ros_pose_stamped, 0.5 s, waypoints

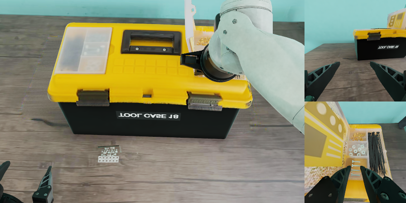R 643 -181 200, 53 7 -85, 0 -100 -8, 28. L 457 186 129, 95 -18 -26, -18 -98 2, 82. Camera 89 -51 784, 64 -1 -77, -2 -100 0
right_pose: {position: {x: 0.6431, y: -0.1808, z: 0.1996}, orientation: {x: -0.960, y: 0.013, z: -0.275, w: 0.040}}
right_gripper: {position: 0.0281}
left_pose: {position: {x: 0.4572, y: 0.1860, z: 0.1290}, orientation: {x: 0.790, y: -0.068, z: 0.606, w: 0.062}}
left_gripper: {position: 0.0824}

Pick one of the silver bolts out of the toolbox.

right_pose: {position: {x: 0.6422, y: -0.1815, z: 0.1984}, orientation: {x: -0.962, y: 0.013, z: -0.272, w: 0.040}}
right_gripper: {position: 0.0120}
